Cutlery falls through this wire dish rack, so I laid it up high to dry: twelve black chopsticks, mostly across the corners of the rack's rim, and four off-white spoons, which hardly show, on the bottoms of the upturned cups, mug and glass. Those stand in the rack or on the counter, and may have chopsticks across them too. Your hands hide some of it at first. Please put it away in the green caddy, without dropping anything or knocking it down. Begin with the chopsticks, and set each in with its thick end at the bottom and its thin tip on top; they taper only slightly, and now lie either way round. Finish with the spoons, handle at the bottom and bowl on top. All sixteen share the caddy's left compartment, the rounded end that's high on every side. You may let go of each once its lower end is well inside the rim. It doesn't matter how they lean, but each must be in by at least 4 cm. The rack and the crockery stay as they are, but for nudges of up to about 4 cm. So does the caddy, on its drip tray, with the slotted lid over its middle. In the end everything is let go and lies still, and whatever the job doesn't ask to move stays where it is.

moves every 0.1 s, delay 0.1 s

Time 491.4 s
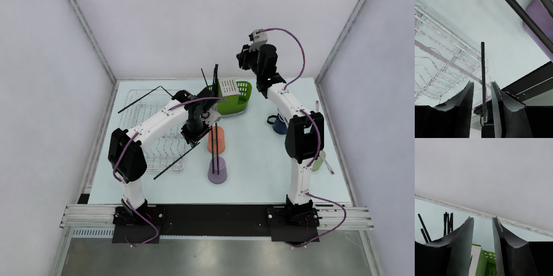C560 R533667450462507592592509537023 L482703359507599508568501427021

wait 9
L500507500498499502500
L499513499496499503500
L499520499494499505500
L500528500492500507500
L500533500491500508500
L500534499490500508500
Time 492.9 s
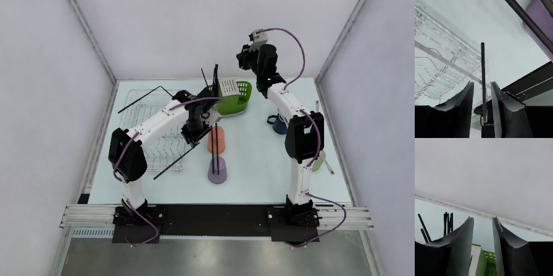C560 R533667450462507592592509537023 L482705359506600507568501427021

L499527499492499506500
L499521499494499505500
L499516499495499504500
L499513499496500503500
L499512499496500503500
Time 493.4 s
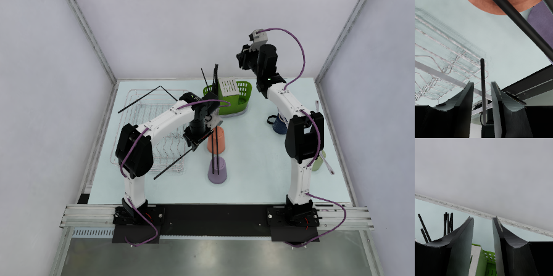C560 R533667450462507592592509537023 L482710359502600502568500426021

L499511499497500503500
L499511499497499503500
L499511499497499503500
L499510499497500503500
L499507499
L499502499
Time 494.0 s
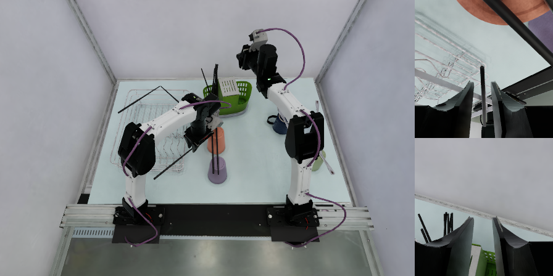C560 R533667450462507592592509537023 L482713359499600499568500426021

hold
hold
hold
L500499500500500500478
L500499500500500499478
L500499500500500499487
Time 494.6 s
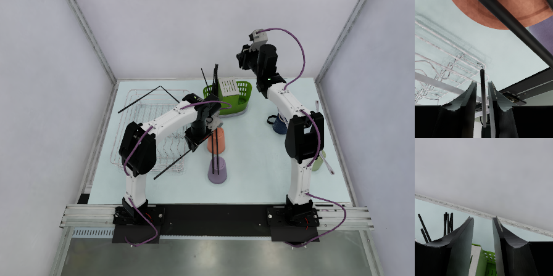C560 R533667450462507592592509537023 L482714359499600499568500426013

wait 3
L500497499501500499497
L500494499
L500481500505499496497
L499468501509498493497
L498444503518496487497
L497424504525493482497
L498408506531489477497
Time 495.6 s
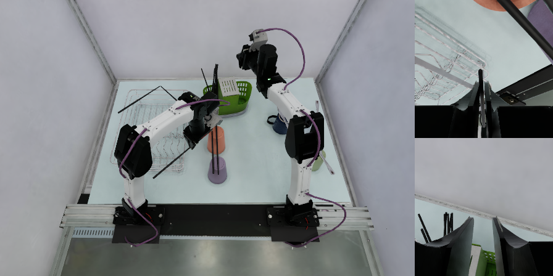C560 R533667450462507592592509537024 L482706359505600506568501427004

L499402508534485473497
L505401518534482468497
L512398528534480462496
L519398545533481458496
L522400558532482456496
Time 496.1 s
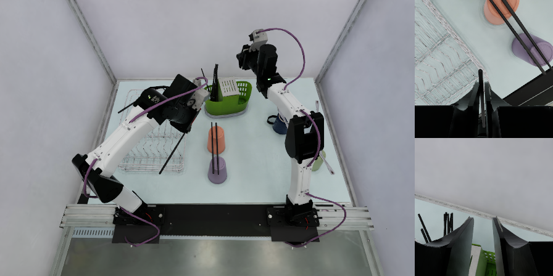C560 R533667450462507592592509537024 L481675360530586542578503438004

L523404572533486457496
L526406578534490459496
L529412579536496463496
L531416580538500466496
L531435581536504473496
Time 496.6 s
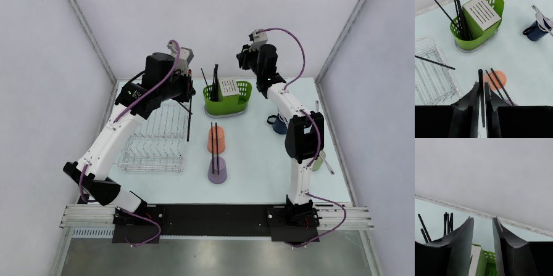C560 R533667450462507592592509537024 L487646385549544575586485452004

L530451580534507479496
L527474581528509487496
L525489582524509493496
L519499574519508497496
L514496564517507499496
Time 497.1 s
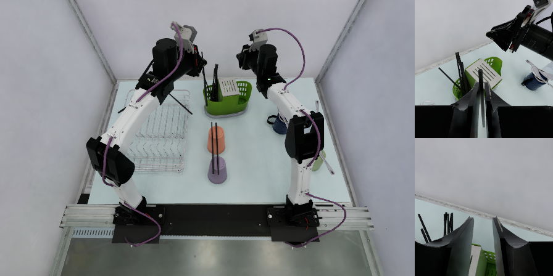C560 R533667450462507592592509537024 L496642412558517580582483445004

L509490543514506499496
L507485528513505498496
L504482515511504498496
L503482510510503497496
L501480508509502497496
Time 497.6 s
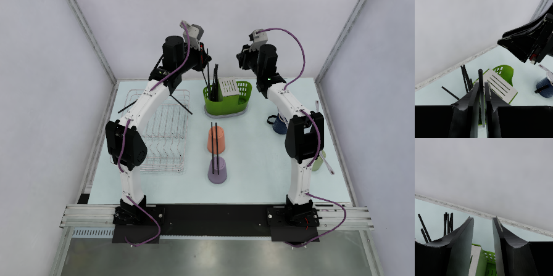C560 R533667450462507592592509537024 L500652429562516577579487440004

L500479508509501497496
L499480508509501497496
L499480508508501497496
L499480508508501498496
L499481508508501498496
